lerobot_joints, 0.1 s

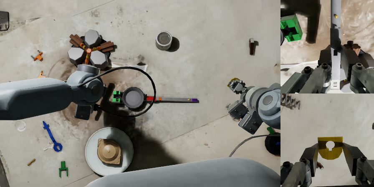R joints 24 26 -125 114 -30 -31 -15, 313 -327 153, 42 3 -91, 59 75 30, 39. L joints -1 -55 88 -94 64 -17 49, 390 143 90, 23 2 -97, 31 95 9, 15. Camera 117 19 1204, 20 -3 -98, -14 -99 0
{"right_j1.pos": 24.0, "right_j2.pos": 25.7, "right_j3.pos": -124.9, "right_j4.pos": 113.8, "right_j5.pos": -29.7, "right_j6.pos": -31.1, "right_j7.pos": -14.6, "right_grip.pos": 38, "left_j1.pos": -1.0, "left_j2.pos": -54.8, "left_j3.pos": 87.8, "left_j4.pos": -93.7, "left_j5.pos": 63.7, "left_j6.pos": -16.8, "left_j7.pos": 49.1, "left_grip.pos": 15}

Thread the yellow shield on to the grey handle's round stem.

{"right_j1.pos": 25.6, "right_j2.pos": 26.3, "right_j3.pos": -127.3, "right_j4.pos": 115.3, "right_j5.pos": -38.6, "right_j6.pos": -30.6, "right_j7.pos": -16.3, "right_grip.pos": 0, "left_j1.pos": 0.1, "left_j2.pos": -55.7, "left_j3.pos": 83.7, "left_j4.pos": -91.4, "left_j5.pos": 55.6, "left_j6.pos": -15.2, "left_j7.pos": 50.2, "left_grip.pos": 0}
